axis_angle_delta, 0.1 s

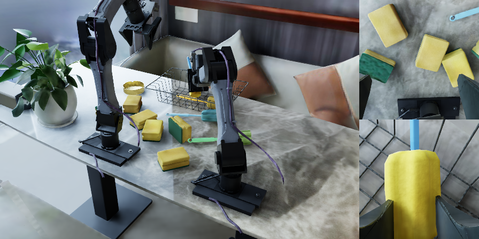R 500 143 48, 71 56 -44, 62 -79 0, 35. L 274 266 306, 45 -3 -89, -3 -100 2, 87. Camera -791 -494 757, 75 42 -52, 48 -87 0

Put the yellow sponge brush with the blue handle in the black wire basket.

right position: 0.7 0.8 0.8; rotation: 0.47 -0.86 -0.20 2.5; gripper: 2.2
left position: 0.0 0.0 0.0
